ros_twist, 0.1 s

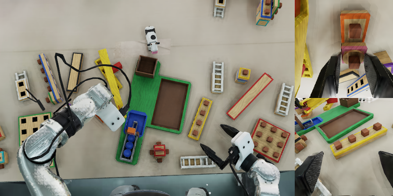R 244 -182 38, 67 67 -31, 65 -74 -19, 82. L 341 150 34, 16 19 -97, -71 71 2, 31. Camera 78 5 928, 31 -1 -95, -2 -100 0

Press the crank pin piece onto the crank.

right_twist: {linear: {x: 0.000, y: 0.000, z: 0.000}, angular: {x: 0.00, y: 0.00, z: 0.00}}
right_gripper: {position: 0.082}
left_twist: {linear: {x: -0.006, y: 0.001, z: -0.016}, angular: {x: 0.00, y: 0.00, z: 0.00}}
left_gripper: {position: 0.000}
